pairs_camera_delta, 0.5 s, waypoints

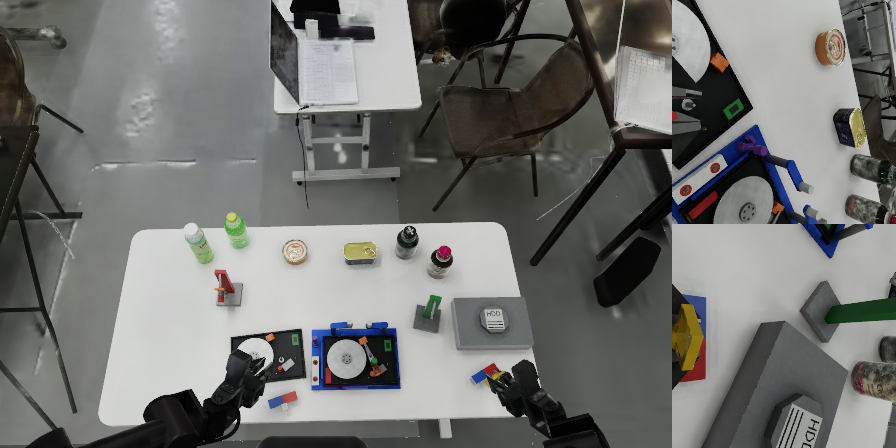R 417 405 1342, -35 -19 92, 87 -44 24, 16. L -180 360 1289, 40 -26 88, 88 38 -28, 17. Camera 1437, 0 -49 -87

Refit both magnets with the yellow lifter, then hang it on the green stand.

R: position x=+2 y=+0 z=-16 rotation rx=+4.2 ry=-2.3 rz=+1.5 grip=-16 | L: position x=+0 y=+0 z=+0 rotation rx=+0.0 ry=-0.1 rz=+0.0
